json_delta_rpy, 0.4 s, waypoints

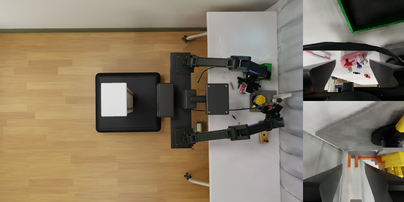R 582 -40 84, 35 62 -70, -87 50 1, 42. L 415 86 29, -22 -58 -78, 94 -35 -1, 74. Camera -266 -50 1983, 2 2 -100, 100 1 2

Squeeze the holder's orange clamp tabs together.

{"right": {"position": {"x": 3.5, "y": 3.7, "z": -5.4}, "rotation": {"roll": -0.3, "pitch": -0.2, "yaw": -0.6}, "grip": 0.47}, "left": {"position": {"x": 7.0, "y": -5.2, "z": 46.7}, "rotation": {"roll": 2.5, "pitch": -1.4, "yaw": 6.5}, "grip": 1.00}}
